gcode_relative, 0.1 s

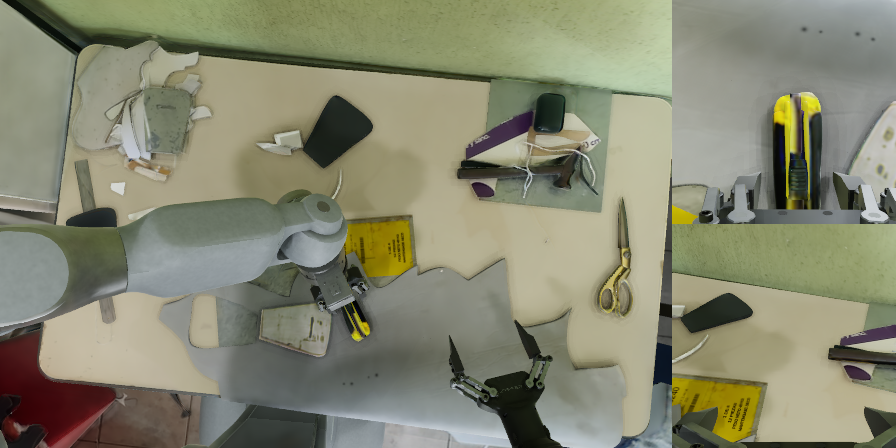R 302 -323 197, 78 26 -57, 30 -95 -2, 102. L 297 -123 22, -43 -26 -86, -50 86 0, 53. Camera 406 -91 914, 5 1 -100, 9 -100 0

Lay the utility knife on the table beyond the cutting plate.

T2 G91 G1 X0.0 Y0.0 Z0.0 A0.0 B0.0 C0.0 S52.6
